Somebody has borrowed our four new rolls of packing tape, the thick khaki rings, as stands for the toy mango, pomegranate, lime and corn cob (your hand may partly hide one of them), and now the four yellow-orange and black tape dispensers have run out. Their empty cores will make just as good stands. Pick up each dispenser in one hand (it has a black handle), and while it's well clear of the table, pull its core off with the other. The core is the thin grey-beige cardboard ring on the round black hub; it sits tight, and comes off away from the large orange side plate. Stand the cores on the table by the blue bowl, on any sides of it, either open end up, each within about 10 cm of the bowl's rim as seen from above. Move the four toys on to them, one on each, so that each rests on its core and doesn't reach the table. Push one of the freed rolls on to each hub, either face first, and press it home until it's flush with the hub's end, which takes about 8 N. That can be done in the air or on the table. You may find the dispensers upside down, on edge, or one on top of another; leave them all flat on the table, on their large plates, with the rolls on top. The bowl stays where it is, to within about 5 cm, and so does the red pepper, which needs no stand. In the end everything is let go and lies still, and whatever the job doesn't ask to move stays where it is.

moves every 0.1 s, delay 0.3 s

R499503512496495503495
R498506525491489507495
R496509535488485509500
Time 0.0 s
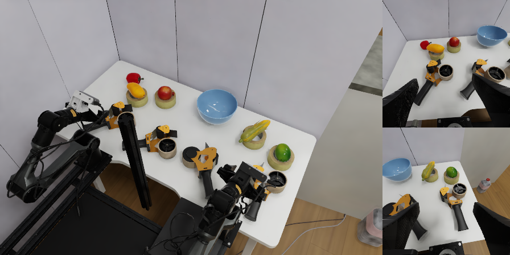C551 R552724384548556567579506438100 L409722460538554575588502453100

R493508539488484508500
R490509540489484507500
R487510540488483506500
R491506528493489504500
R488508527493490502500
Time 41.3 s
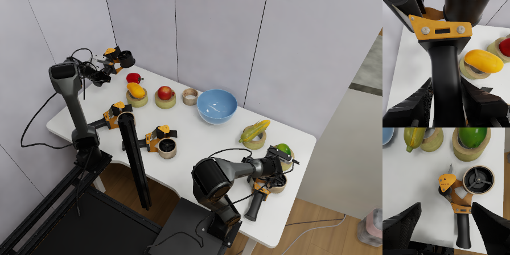C551 R569754403504591541587517454094 L394753537532580550590491457044

R507512477492490493500 L471526481494501503490
R508513474490488493500 L467529478494501504490
R506510481492491494500 L477525481494500502490
R505506489495494496500 L481530482494500501490
R504503494498498498500 L481536482494500500490
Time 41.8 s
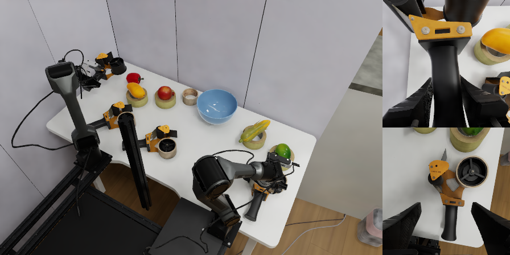C551 R571758394507594532593506464094 L380759533525584549589500454044

R503501496 L483538482494500500490
R502501497 L488539484495499498490
R502501498 L495537487496498497490
R502501498 L500534489496497496490
R502500498 L502530489496497495490
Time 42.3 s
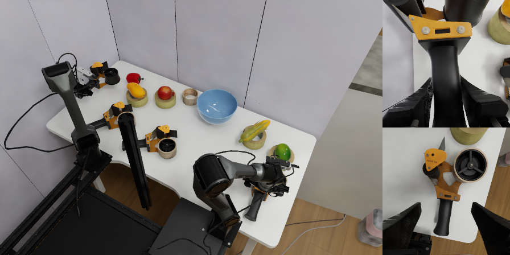C551 R571760392507595529595502469094 L371769529521586546586505450044

L504522490496497495490
L505520490496496494490
L506519490496496494490
L507519490496497494490
L508519489495497494490
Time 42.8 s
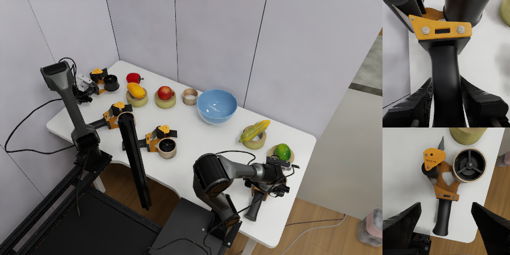C551 R572760392508595529595502468094 L369777529520587546586508449044

L508519489495497493490
L508519489495497493490
L509517489496497493490
L508514489496497494490
L508511489496497494490
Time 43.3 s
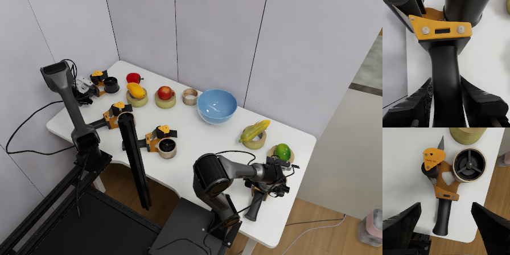C551 R572760392508595529595501469094 L369781529520587545586507449044

L508510489496496493490
L509509489496497493490
L509509489495497493490
L509508490496498494490
L507505494497498495490
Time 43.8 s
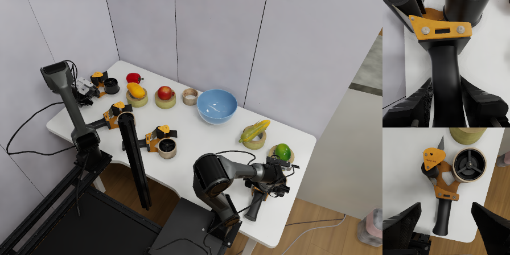C551 R572760392508595529595501469094 L368782529519587546586507450044

L505502496
L504501498
L502501498
L502501498
L502501499
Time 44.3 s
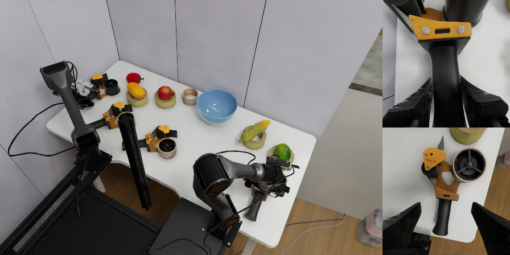C551 R572760392508595529595501469094 L370784527522587544588501453044

L501501499
L501501499
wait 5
R500500500500500500491 L501501499500501500526
R500500500500500500491 L501500499500501500526
L500500500500500501518
L496501501
L495501501
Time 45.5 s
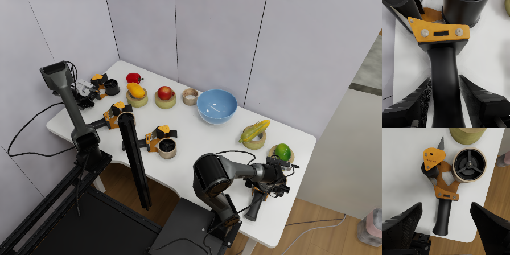C551 R572760392508595529595501469086 L371784526525587543587499451067

L495501500
L496501500
R501515502 L496487497
R502529505500500499500 L496474494
R503534505 L498462492
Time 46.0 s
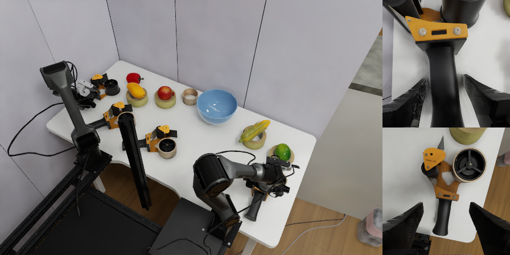C551 R572760392508595529595501469086 L371784526523587543587500452068

R502531507 L500458490499501499500
R502521506 L502466491
R501518506 L506465493499502499500
R500517505 L508464494500502500500
R500517504 L509463495500503501500
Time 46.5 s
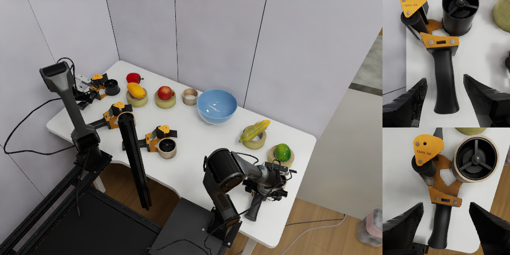C551 R573771392508596528595501469086 L370771524522587543587502451068

R499511503 L506474498
R499508503 L509480499
R498507503 L511482500500503500500
R498508502 L512482500500503500500
R498507502 L510483500500503501500
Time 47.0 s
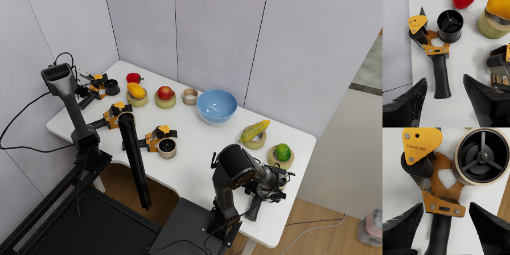C551 R574777393509595528595500469086 L372760522522588543586503449068

R498506502 L508485500
R498505502 L506487500
R498504501 L506488501500502500500
R497504501 L506489501
R497504501 L506489501
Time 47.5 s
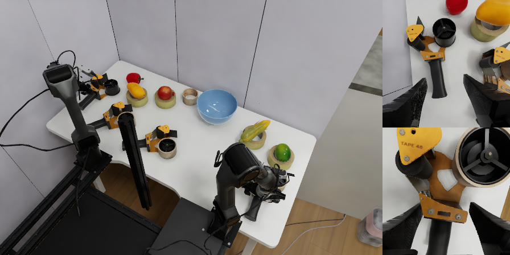C551 R574779394509595529595500469086 L376755521523588542584504446068

R497504501 L505490501500501501500
R497503501 L503492501
R497502501 L501494501
R497501500 L501495501
R497501500 L501496502
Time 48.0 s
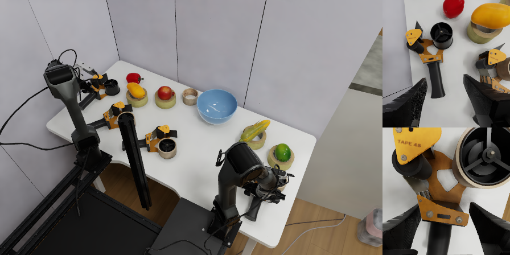C551 R574780394509595529595500469086 L378752521523588541583504444068

R497501500 L500496502
R497501500 L500496502
L500497501
hold
hold
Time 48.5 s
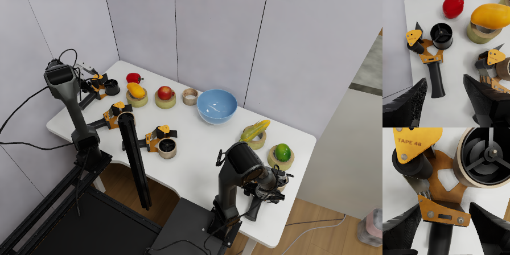C551 R573780394509595529595500469086 L378751521523588541583504444068

hold
hold
R500500500501499500460 L500500500500500500529
R500500500501499500460 L500500500500500500529
R500500500500500500460 L500500500500500500515
R500500500500501500476
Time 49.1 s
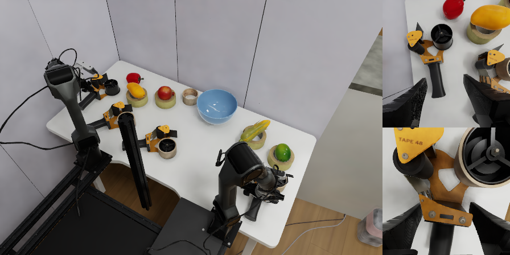C551 R573781394509595529595500469071 L378751521523588541583504444082

R500500500500501500476
R500500500500500500476
hold
R501490500 L515496500501505500500
R501479500 L530493501502509499500
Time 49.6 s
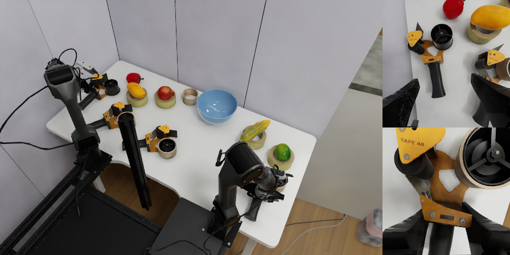C551 R573780394509595529595500469055 L378751521523588541583504444096

R502470501 L541491500502512499500
R504473504 L533494498501510499500
R505473507502497498490 L534495496501510498500
R504471510502495497490 L537494495501511498500
R503467512503493497490 L543493494502512498500
R504473510502494497490 L533495495501510498500
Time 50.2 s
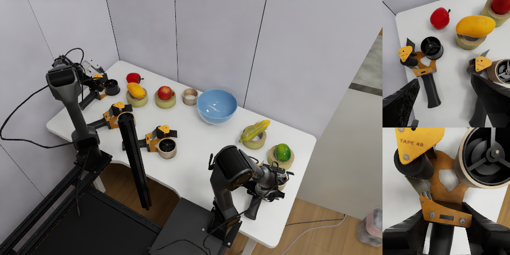C551 R572774394508596528595502469055 L390747522528587540575506434096

R502475511502492497490 L533494492501510498500
R500475514503489497490 L536494490501511498500
R499472517504487496490 L542492489502513497500
R501476515503490496490 L533495491501510497500
R499478515503488496490 L532495488501510497500
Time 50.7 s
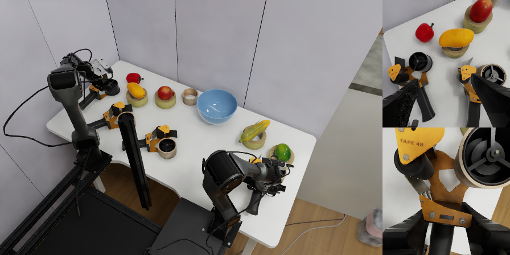C551 R570766396505595530597502478055 L405743520535586538563508423096

R498478516503487496490 L534494485501511498500
R496476518504485495490 L540492482501513498500
R498479516504487495490 L531494486501510498500
R497479515504487496490 L530495484501510498500
R495477516504486496490 L532495481501510497500
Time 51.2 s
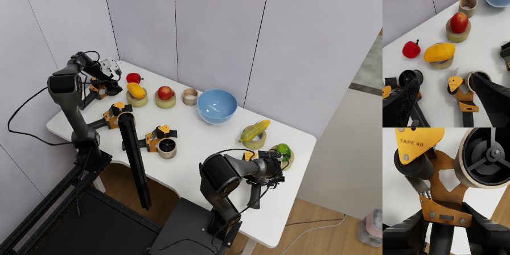C551 R567760401501595532600502493055 L419739515543584533550509414096

R493475518505484495490 L537493478501513497500
R496478515505487496490 L528495482500510497500
R495478514504487496490 L527495480500510497500
R493476515505486496490 L529494476501511497500
R490474516505484496490 L534493472501513497500
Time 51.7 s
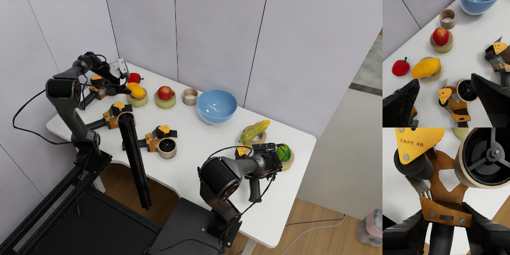C551 R563756405496594534599500511055 L432736508550582528535510407096

R493477513505488496490 L526495478500510497500
R492477513505488496490 L524495476500511497500
R490476513505486496490 L525494473500512497500
R488474514506484496490 L529493467501514497500
R491478512505487496490 L522495474500511498500
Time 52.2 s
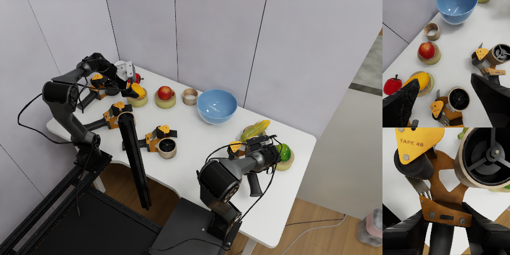C551 R559751409492593536596499526055 L443732500555580522521511403096

R491479514505487496490 L521496473500511497500
R489478517506486497490 L521495470500512497500
R488477519506484497490 L524493464500514497500
R491481515505488497490 L518495472500511497500
R489483519505488498490 L520495473500511497500
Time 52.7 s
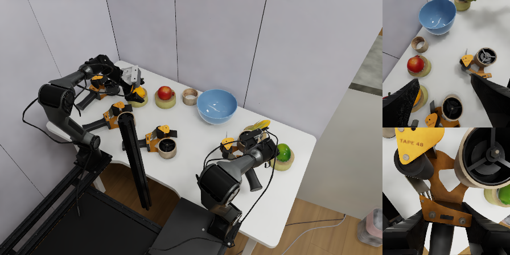C551 R554746412487592536590496543055 L453729488561579513504513401096

R486484524506486498490 L524493472500512497500
R484484528506484498490 L528491469500514497500
R482485531507483498490 L532488473500513496500
R480486532507483499490 L535486476500512496500
R479486534507484499490 L537487479499511496500
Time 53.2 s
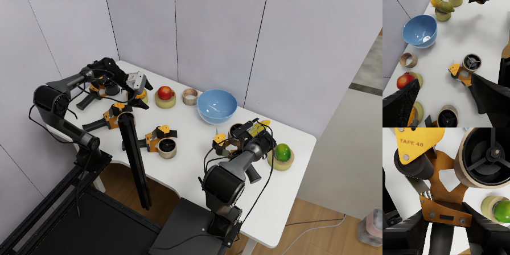C551 R548743418482592535580493560055 L462726475564577502485515402096

R478486535508485499490 L539490482498510497500
R477486535509485499490 L541491485498510497500
R476486535509485499490 L543491487499509497500
R482486528508490500490 L532494492499505498500
R480487527508490500490 L531495490499505498500
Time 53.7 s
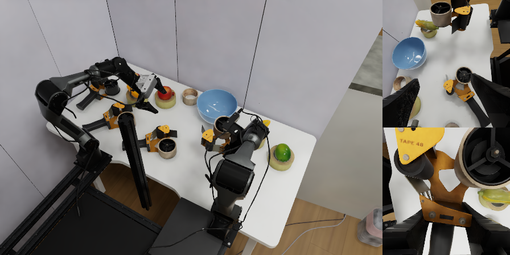C551 R539742427474591532564491577055 L476720465566574489467516407096

R475487528509488500490 L534495487499506498500
R470487531509486500490 L539494483499508497500
R477486527508490500490 L530497488499505498500
R473487526508489501490 L518500496
R468487527509488501490 L509502501
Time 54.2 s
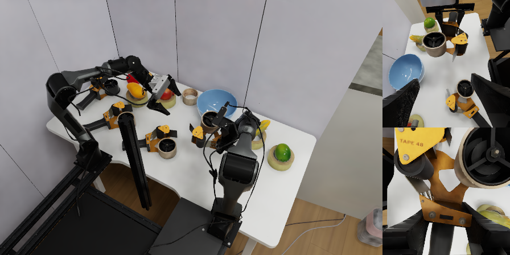C551 R529743435468590530548489587055 L490716458567572480456517412096

R464487528509486501490 L505503503
R473486523509490501490 L505503503
R477486520508492502490 L505503503
R478486518508493502490 L505503503
R478486517508494502490 L504503503
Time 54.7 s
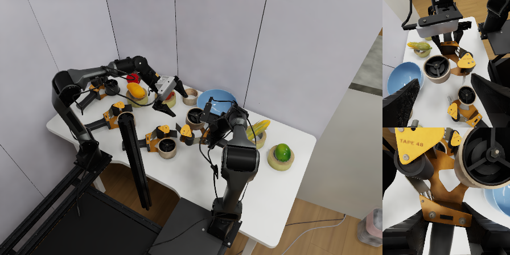C551 R518743441463589527533486593055 L493716456566572478453517413096

R480486516507495502490 L502501502
R483486516507496502490
R485486515507496502490
R487485515507497502490
R487485514507497502490
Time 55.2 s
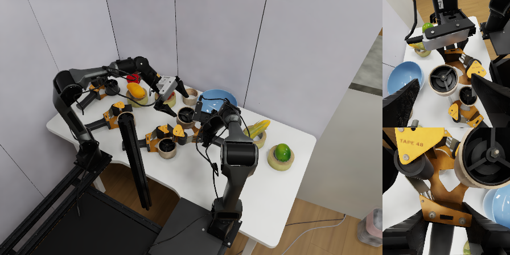C551 R511744443460588525524484596055 L494717457567572479454517413096

R487485514507497502490
R487485514507497502490
R490485513506498502490
R493485512506499502490
R495484512506500502490
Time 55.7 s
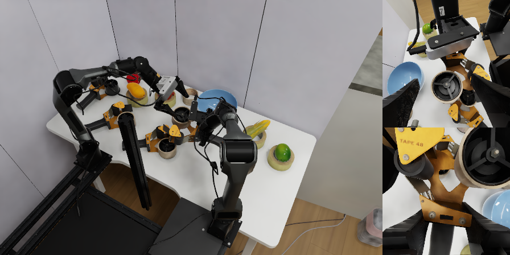C551 R507744445459588524519483597055 L494716457567571479455517412096

R495484511506500502490
R495484511506500502490
R496485510506500502490
R497487508505500502490
R498491505504500501490
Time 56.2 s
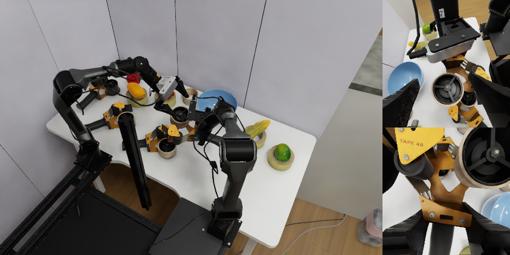C551 R507744446459588524519482597055 L494716457567571479455517412096

R499494503
R500496502
R500497501
hold
hold
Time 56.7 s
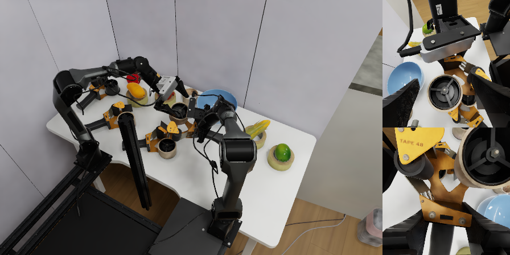C551 R506741448458586527519479596055 L494716457567571479454517413096

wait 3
L500512504
L499521509501499499500
L499521509
L499520508
L499517507
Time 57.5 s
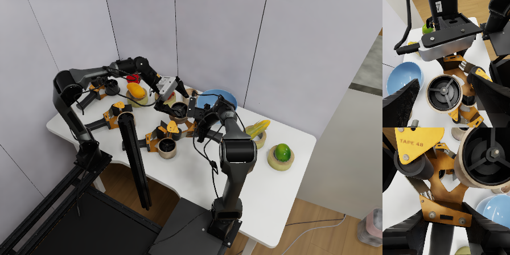C551 R506741448458586528519478596055 L494719458567571479455517413096

L498517506
L499513505
L499511504
L499509503
L498510503
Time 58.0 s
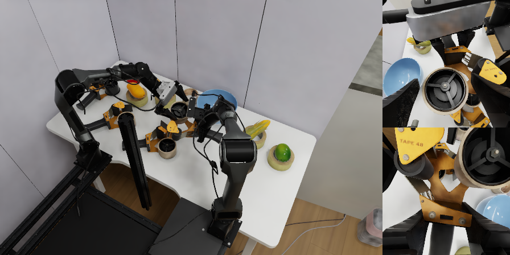C551 R506741448458586528519478596055 L494726460568571480455518413096

L498510503
L498510503
L498510503
L498508502
L498505501
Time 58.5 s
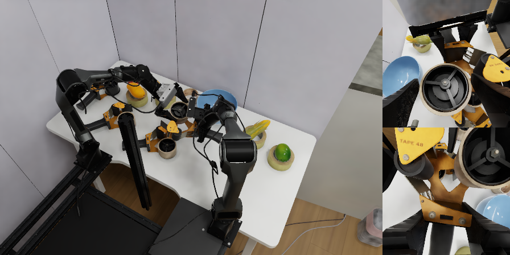C551 R506741448458586528519478596055 L493729461568571480455518413096

L499503501
L499502501
L499502501
hold
hold
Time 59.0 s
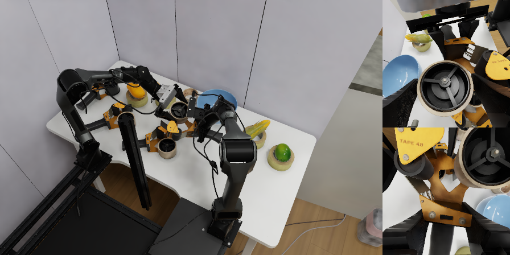C551 R506741448458586528519478596055 L493731462568571480455518412097

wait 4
L500500500500500500469
L500500500500500500469
L500500500500500500482
L500500500500500500483
L500500500500500500483
L501492497
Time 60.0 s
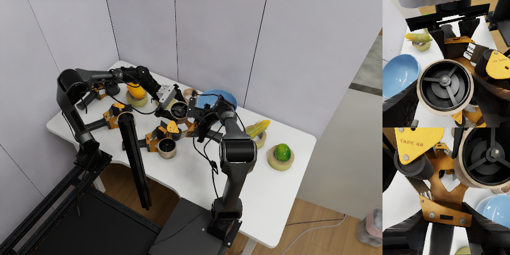C551 R506741448458586528519478596055 L493731462568571480455518412084

L502484495
L503475493
L504467492
R500502498 L505459488
R500505497 L506453485
R501507497 L505460485500501496490
R501507497 L504470488500501496490
R501507497 L503479490500502496490
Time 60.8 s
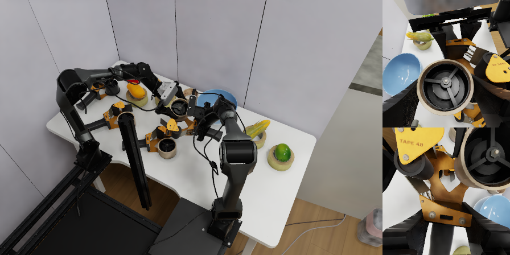C551 R506739449457585531520476595055 L494725462565573481456516412084

R500505498 L502485492500502497490
R500500499 L500489494
R500498500 L500490495
R500498500 L500492496
R500498500 L500495497
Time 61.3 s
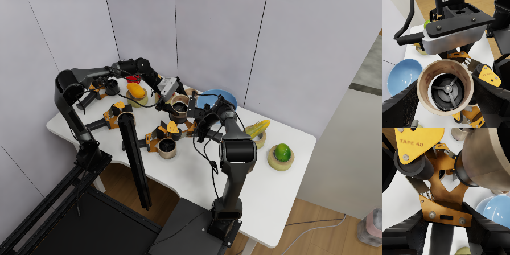C551 R506741448457586528518478596055 L495719460567572480456517412084

R500498500 L500498499
R500498500
hold
hold
hold
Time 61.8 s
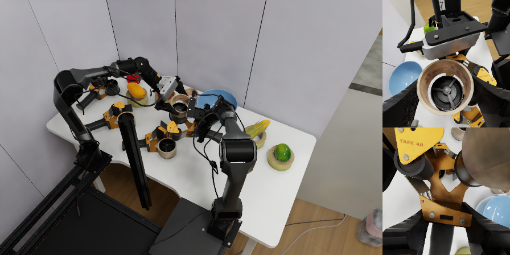C551 R506741448457586528518478596055 L495717458568571480455518412084

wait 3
L496494512500499501490
L491489524500498501490
R507506489497503499490 L492494529500494502490
R513513477495505498490 L495505528500492503490
R519520468493506497490 L498513527499491504490
R521524465492506497490 L500520528499488505490
R521524465492507497490 L502524531500486505490
R520524465492507497490 L503527531500484505490
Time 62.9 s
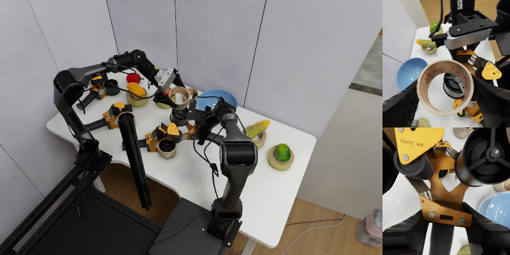C551 R508743442459588526521481596055 L493714466568571483461516410084

R519524465493507496490 L501531531500483505490
R518524465493507496490 L500533531500483505490
R518524465493507496490 L500533531500483505490
R517526465493507497490 L499535533500481504490
R515527466493506497490 L498537535501479504490
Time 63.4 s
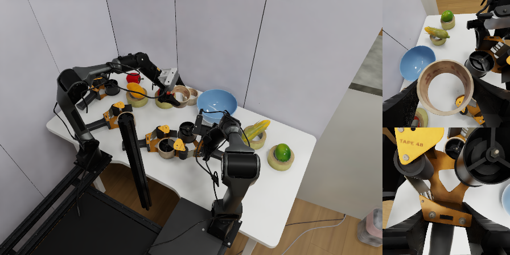C551 R515751426465592519528491596055 L494722476567574496478514403084

R512523473495505497490 L497532529501483503490
R510525478496504497490 L497532530502482503490
R509528480496504498490 L496534532502481502490
R507524485497503498490 L496529527502484502490
R506525487497502499490 L495531527503484500490
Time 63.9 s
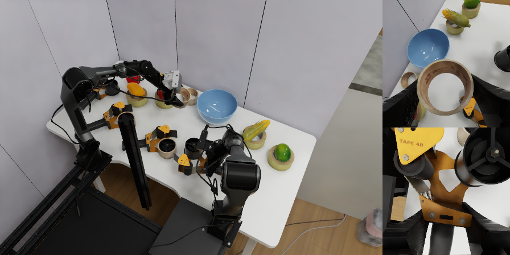C551 R519759413469594514534498594055 L494733487563576511502513401084

R505528488497502499490 L495533529504482499490
R504524490 L496527524504485499490
R502525492 L496529524504484497490
R501526493 L496531525505483495490
R501527494 L496534524505481492490
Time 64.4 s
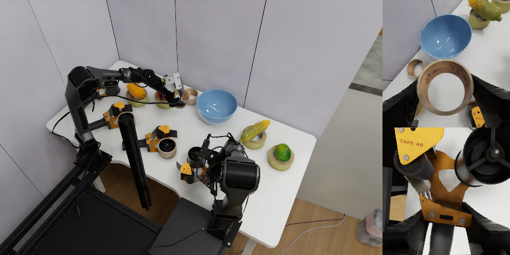C551 R521768408472595513537499593055 L492744498559576529527515405084

R501525494 L496534522504482489490
R501521494 L498531515503485485490
R502518494 L502529509501488481490
R501516493497501500490 L505531501500492481490
R501515492497501500490 L505532498500494483490
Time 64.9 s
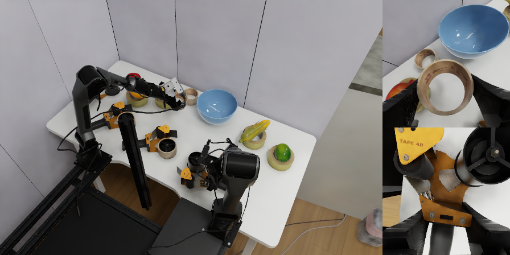C551 R521775408472595513537498593055 L490757506556568547552515416084

R501512491496500500490 L503521497501497489490
R500511491496500500490 L503519496501500493490
R500510491496500500490 L503519496501501495490
R500509491497500500490 L503521495501502496490
R500509491497500500490 L502520495501502497490
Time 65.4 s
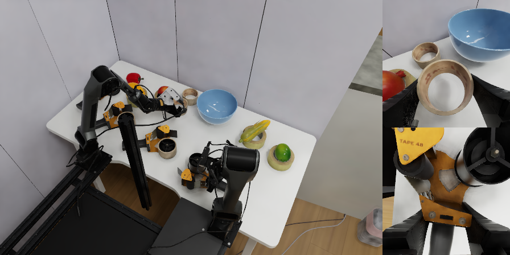C551 R522778409472595514538498592055 L491767507563557553563502423084

R500508490496500500490 L502516495
R500508490496500500490 L501513496
R500508490496500500490 L501511496
R500508490496499500490 L501511495
R500506492497499501490 L500512495
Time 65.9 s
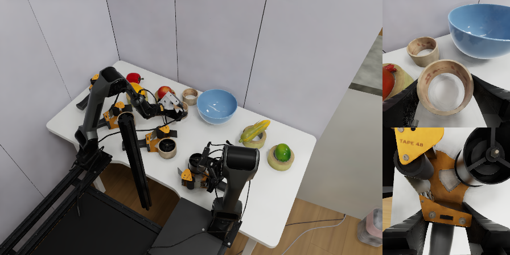C551 R522779409473595515538497592055 L491774507565554554564500423084

R500504495 L501512496
R500502497 L501509496
R500502497 L501506496
R500501498 L501503496
R500501498 L501502496
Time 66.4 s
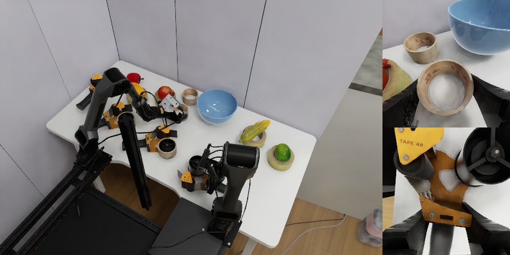C551 R522780408472595512538499592055 L491778507564555554564500423084

R500501498 L501502496
R500501498 L501502496
L500502496
L500502497
L500501498
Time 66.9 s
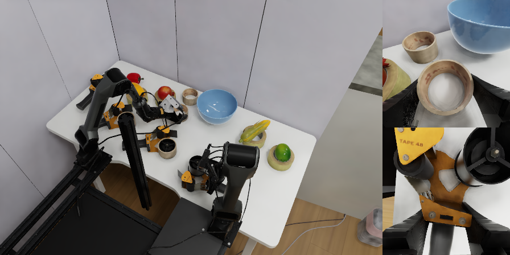C551 R522780407472595512538500592055 L491778507565554553563500422084

hold
hold
R500501499500500500527 L500501500500500500514
R500501499500500500527 L500501500500500500514
R500500499500500500520 L500501500500500500510
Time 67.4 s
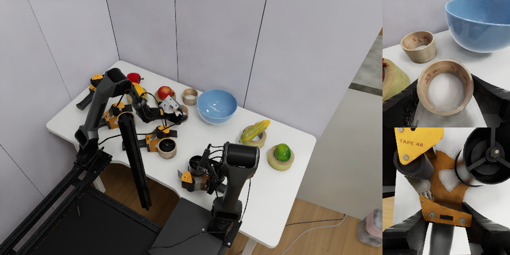C551 R522780407472595512538500592055 L491779506566554553562501422084

R500499502
R500499503
R500498503
R500498503
R502488502 L500484499
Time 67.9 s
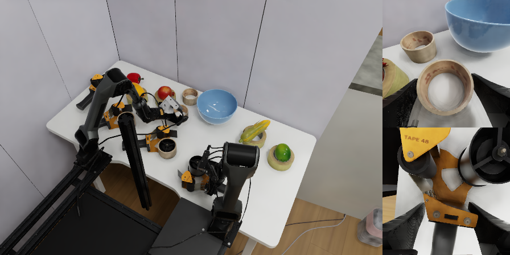C551 R522781406472595511537501593080 L491779506566553553562501422096

R503477501 L500468499
R504469500 L498459493498501503500
R504466498 L496459487496503506500
R504466498 L490468476493505511500
R504467497 L485476468492506514500
R503477498 L488486474494505511500
R503480498 L485491473494506512500
